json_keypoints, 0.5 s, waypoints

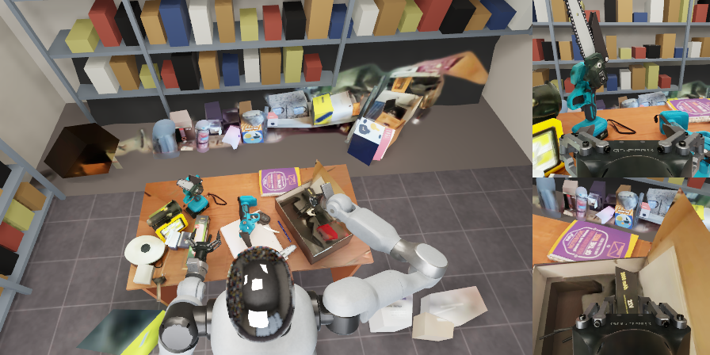R 572 -282 151, 63 14 -77, 29 -96 6, 35. L 428 227 177, 96 -12 -25, -13 -99 0, 102. Camera -140 -8 1393, 56 -3 -83, -8 -100 -1
{"right": {"points": [497.1, -299.0, 243.5, 564.2, -255.7, 149.8, 580.0, -308.4, 153.0]}, "left": {"points": [312.9, 241.9, 206.7, 420.6, 166.7, 177.4, 435.9, 287.6, 177.0]}}

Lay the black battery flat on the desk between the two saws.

{"right": {"points": [508.6, -119.3, 256.0, 572.6, -77.1, 163.1, 582.5, -94.4, 164.2]}}
